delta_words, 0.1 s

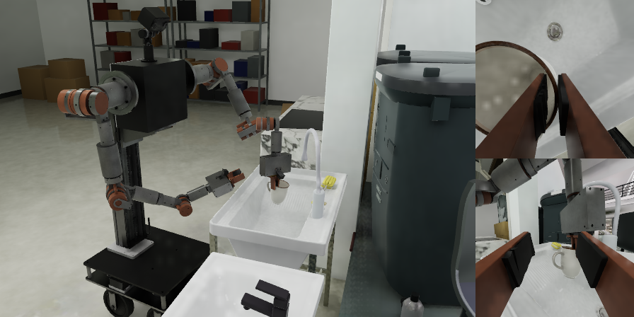R 8 713 1743, 90 -32 29, 30 1 -95, 46. L 166 760 1719, -1 100 -9, -84 -6 -54, 9. Base. Camera 808, 0 34 94, 100 0 0

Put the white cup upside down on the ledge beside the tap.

R right 1 down 1 away 11 ccw 1 tipright 1 close 1 L left 4 up 24 away 8 ccw 14 tipright 1 close 9 B500500500
